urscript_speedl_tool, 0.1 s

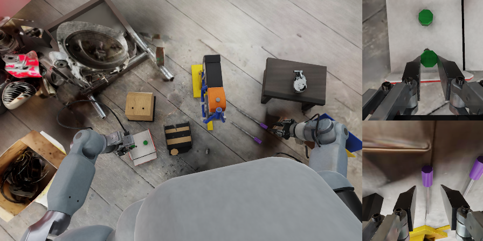R 424 1146 254, -40 87 28, -58 0 -82, 30. L -226 1150 166, 33 94 11, 31 0 -95, 19. Camera 1203, 0 97 24, 100 0 0

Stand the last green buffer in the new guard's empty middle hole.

speedl(in_tool([0.000, 0.000, 0.000, 0.00, 0.00, 0.00]), a=5) # right
rq_move(178) # right
speedl(in_tool([0.002, 0.000, 0.033, 0.00, 0.00, 0.00]), a=5) # left
rq_move(255) # left
